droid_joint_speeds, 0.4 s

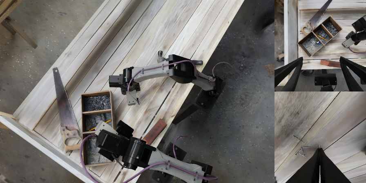R joints 32 134 101 -57 0 -102, 376 3 13, 0 -1 -100, 72 69 0, 0. L joints 12 74 90 -78 6 11, 277 270 314, 48 -1 -88, -1 -100 0, 90. Camera 162 256 1169, 15 -22 -96, -84 -55 0

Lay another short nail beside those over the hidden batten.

[0.00, -0.24, 0.01, -0.01, 0.00, 0.00, 1.00, 0.00, 0.00, 0.00, 0.00, 0.00, 0.00, 0.00]
